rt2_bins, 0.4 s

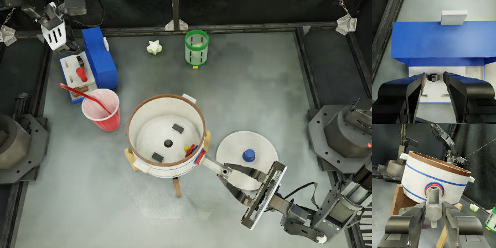R -128 -103 157, 56 83 0, 79 -53 32, 22. L 280 294 103, 14 -34 -93, -93 -36 -1, 24. Camera -317 -14 778, 44 -1 -90, -3 -100 0

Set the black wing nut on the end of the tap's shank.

0 128 128 128 128 128 128 255 129 128 127 129 128 129 142
